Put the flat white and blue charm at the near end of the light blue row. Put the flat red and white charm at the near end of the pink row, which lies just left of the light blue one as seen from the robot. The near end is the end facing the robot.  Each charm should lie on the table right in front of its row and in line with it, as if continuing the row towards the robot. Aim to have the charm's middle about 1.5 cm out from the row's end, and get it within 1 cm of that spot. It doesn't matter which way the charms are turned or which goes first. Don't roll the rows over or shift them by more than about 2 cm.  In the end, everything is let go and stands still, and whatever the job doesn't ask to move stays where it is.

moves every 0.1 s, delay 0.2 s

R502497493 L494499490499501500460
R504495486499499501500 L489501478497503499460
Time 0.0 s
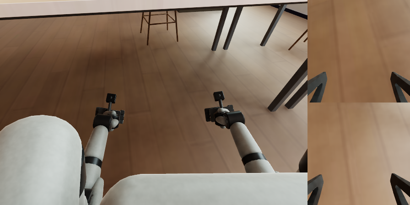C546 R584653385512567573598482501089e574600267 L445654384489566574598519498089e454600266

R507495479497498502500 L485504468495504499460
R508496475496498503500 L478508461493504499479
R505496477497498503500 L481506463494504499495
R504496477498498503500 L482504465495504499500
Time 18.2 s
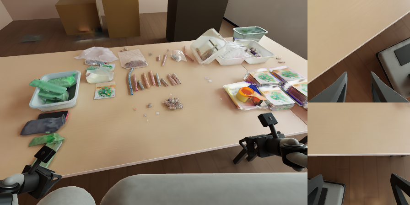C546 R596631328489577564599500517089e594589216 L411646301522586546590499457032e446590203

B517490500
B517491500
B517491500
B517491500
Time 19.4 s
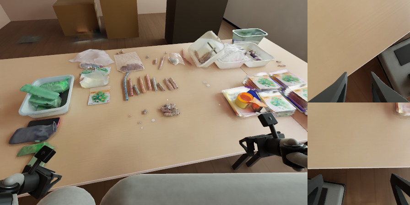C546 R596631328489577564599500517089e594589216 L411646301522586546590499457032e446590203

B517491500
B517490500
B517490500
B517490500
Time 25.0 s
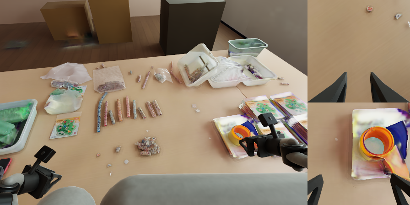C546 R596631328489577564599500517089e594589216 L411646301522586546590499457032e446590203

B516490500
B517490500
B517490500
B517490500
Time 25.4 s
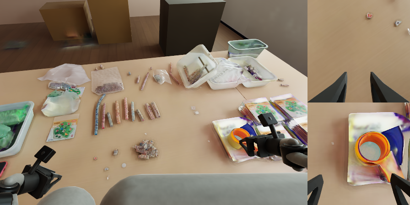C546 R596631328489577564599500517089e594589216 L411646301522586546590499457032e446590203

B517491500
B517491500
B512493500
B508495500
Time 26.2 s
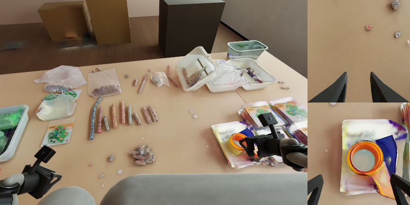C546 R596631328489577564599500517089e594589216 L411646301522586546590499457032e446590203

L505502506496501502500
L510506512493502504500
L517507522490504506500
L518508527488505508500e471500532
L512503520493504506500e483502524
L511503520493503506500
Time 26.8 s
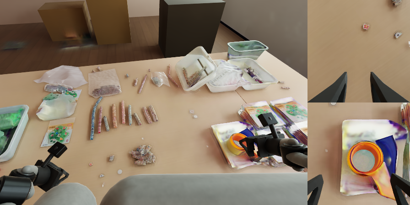C546 R596631328489577564599500517089e594589216 L415651305518592534590499455032e439589209

L516512520487503507500
L513506519492504505500
L500501520495503507500
L503510515492502507500
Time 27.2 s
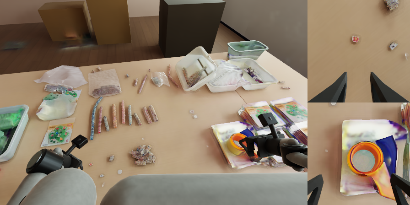C546 R596631328489577564599500517089e594589216 L424655313514597519587498450032e430589222

L509511514491503505500
L498499514496501505500
L496501511498500504500
L499508506497500504500
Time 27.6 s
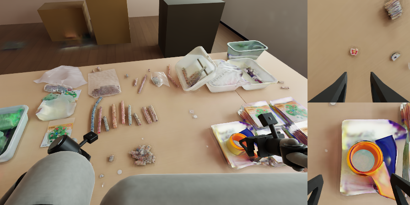C546 R596631328489577564599500517089e594589216 L427659318508599509585498447032e424587235

L502511501496500502500
L500506504497500502500
L498503506498500503500
L500504504
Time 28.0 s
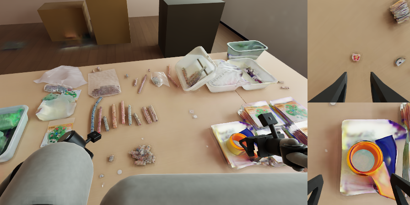C546 R596631328489577564599500517089e594589216 L428663319504600504584498446032e423586240

L500505503498500502500
L501506502497501502500
L500502503
L498499503
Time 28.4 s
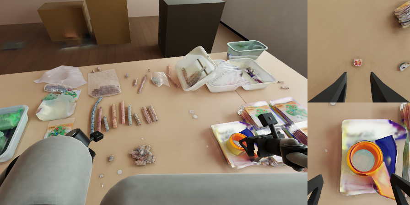C546 R596631328489577564599500517089e594589216 L428665321502600500584499445032e423586245

L498499501
hold
hold
hold
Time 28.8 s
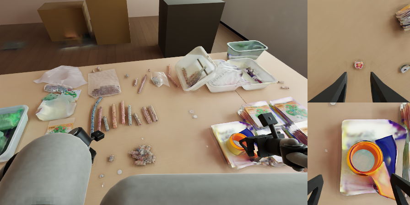C546 R596631328489577564599500517089e594589216 L428665322501600500583499445032e423585247

L499503499
L500506500
L501504500
L501504501
L500505502501500500500
L501504501
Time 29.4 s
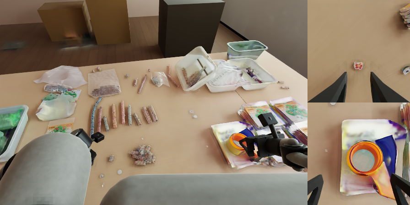C546 R596631328489577564599500517089e594589216 L428667321500600499584499446032e424586247

L502504501
L501506501
L501505501
L501503501
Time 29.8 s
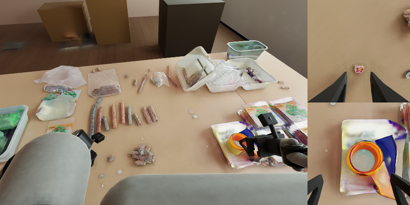C546 R596631328489577564599500517089e594589216 L428670321500600500584500446032e425587247

L501502502
L500503501
L501504501
L500504501
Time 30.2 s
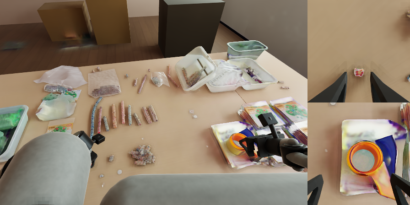C546 R596631328489577564599500517089e594589216 L428671321500600499584500447032e426588247

L501504501
L501503502
L500500500
L500500500
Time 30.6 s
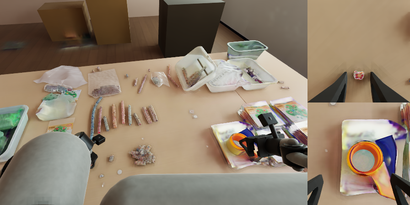C546 R596631328489577564599500517089e594590216 L428673321500600499585500447032e427589247

L500499501
hold
L499499501500500500474
L499499501500500500474
L500499500500500500488
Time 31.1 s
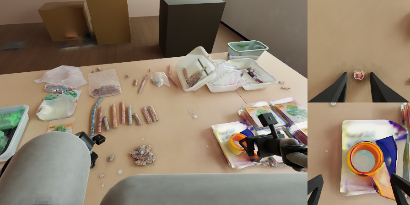C546 R596631328489577564599500517089e594589216 L428673321500600500585500447025e427589247

L500500499500500500494
L500499500500500500494
L500499501500500500494
L500493501
L501487500
L509475511504495499490
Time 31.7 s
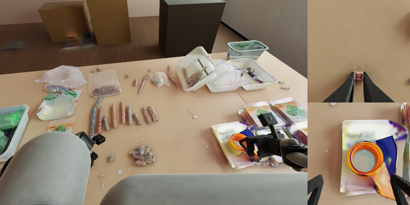C546 R596631328489577564599500517089e594589216 L428672322500600500584500446012e427589247

L518467522507489497490
L523475530508489496490
L523486532507491496490
L521490531506491497490
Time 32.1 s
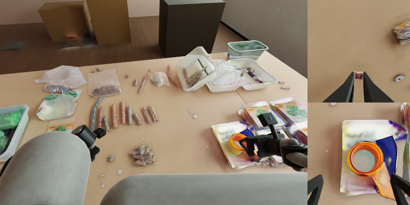C546 R596631328489577564599500517089e594589216 L432664327501600505588501453012e428590248

L522494529506491498490
L523497530506491498490
L523498530505491497490
L523498531506491497490
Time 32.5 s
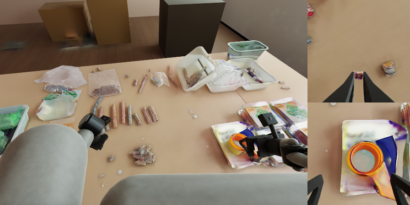C546 R596631328489577564599500517089e594589216 L440660339503599516594503465012e437595255

L523499532506491497490
L522500531506492497490
L519501533506492497490
L517500535507491497490
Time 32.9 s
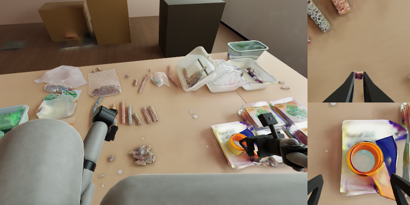C546 R596631328489577564599500517089e594589216 L450660351504597523597501477012e450600263

L517501531506492498490
L513500520504495498490
L507502517502497498490
L502504517502497500490
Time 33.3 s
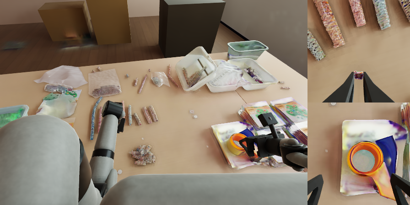C546 R596631328489577564599500517089e594589216 L457661363504595531599500487012e463601271

L502504516502497500490
L505502514
L501502511
L500501509
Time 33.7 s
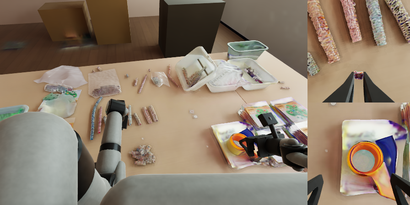C546 R596631328489577564599500517089e594589216 L458664369504594533599500490012e468600275

L500500508501498500490
L500500508
L501501508
L501501507
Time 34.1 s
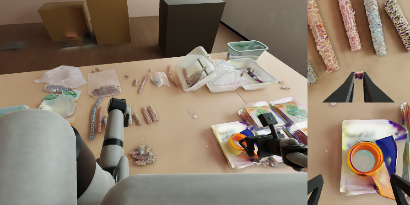C546 R596631328489577564599500517089e594589216 L459665372503594534600500491012e470598279

L499499505
L498498503
L497499501
L498500501
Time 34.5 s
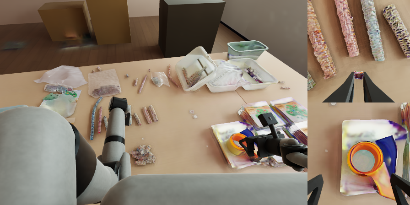C546 R596631328489577564599500517089e594589216 L460665374503594534600500491012e471597281

L498500500
hold
hold
hold
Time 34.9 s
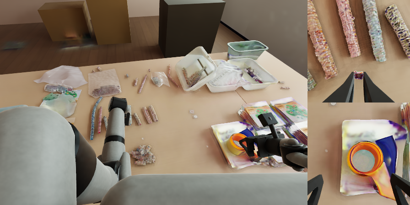C546 R596631328489577564599500517089e594589216 L459665374503594534600500492012e471596281

L500504502501499499490
L501507503
L502508501
L503506502
L501505503
L501505503
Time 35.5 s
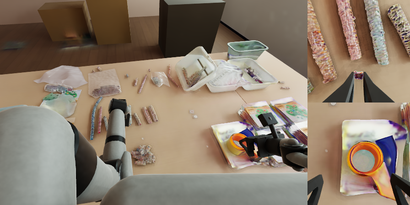C546 R596631328489577564599500517089e594589216 L459668375503594535600499493012e472596282

L502505502
L502505502
L502503502
hold
